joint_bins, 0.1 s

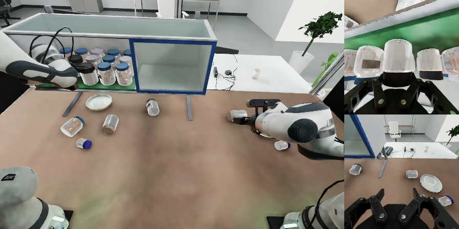R joints 20 -31 7 -164 -86 163 104, 405 -329 260, 75 -1 -66, 3 -100 4, 88. L joints 18 4 -19 -122 -131 161 -40, 701 518 343, 89 -26 -37, 28 96 0, 80. Camera -144 34 822, 71 -1 -71, 2 -100 3

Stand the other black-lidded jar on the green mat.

128 128 128 128 128 128 128 255 128 128 128 128 128 128 128 255
